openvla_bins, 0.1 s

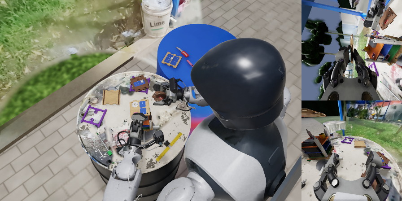R 14 -27 1261, -100 1 -1, -2 -85 53, 94. L -46 67 1095, 18 -85 50, 12 52 85, 7. Camera 1192, 0 -52 -86

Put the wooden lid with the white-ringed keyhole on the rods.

128 128 128 128 128 128 200 130 132 133 127 127 130 0
